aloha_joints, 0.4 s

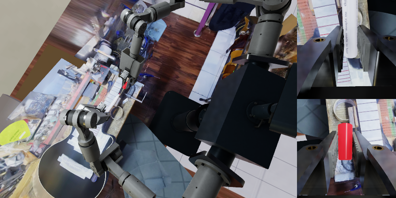R joints -28 83 55 -89 65 87 -12, 466 45 214, 6 49 -87, 99 -12 0, 15. L joints 21 90 -75 -90 -58 131 28, 488 216 220, -2 -14 -99, -99 13 0, 15. Torso joints 206. Base. Camera 269 180 1014, 8 -15 -99, -89 -45 0
[0.369, 1.563, -1.316, -1.574, -1.011, 2.289, 0.492, 0.18, -0.482, 1.441, 0.964, -1.561, 1.141, 1.518, -0.210, 0.19, 0.206, 0.000, 0.000, 0.000]

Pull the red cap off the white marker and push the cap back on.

[0.369, 1.563, -1.316, -1.574, -1.011, 2.289, 0.492, 0.00, -0.489, 1.429, 0.966, -1.577, 1.146, 1.520, -0.207, 0.00, 0.206, 0.000, 0.000, 0.000]
